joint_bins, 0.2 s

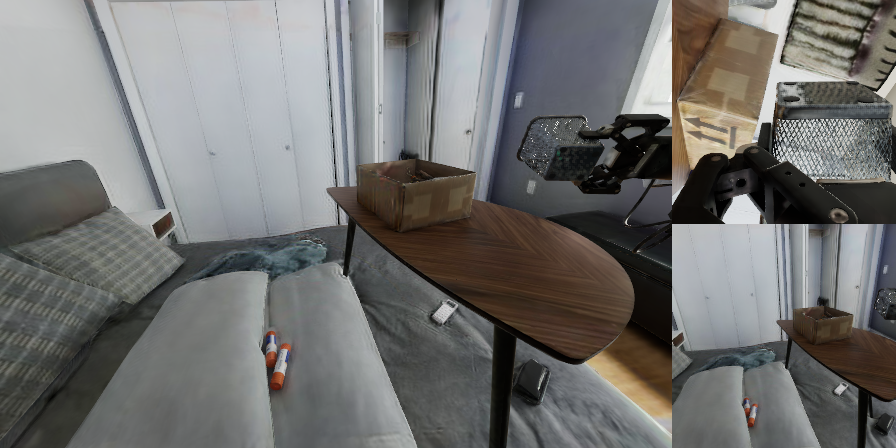R joints -13 12 -38 -132 80 71 -71, 465 -123 153, 51 86 2, -25 13 96, 78. Camera 130 441 257, 87 -27 -41, -31 -95 -4

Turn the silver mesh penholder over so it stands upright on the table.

121 139 134 141 118 116 49 145
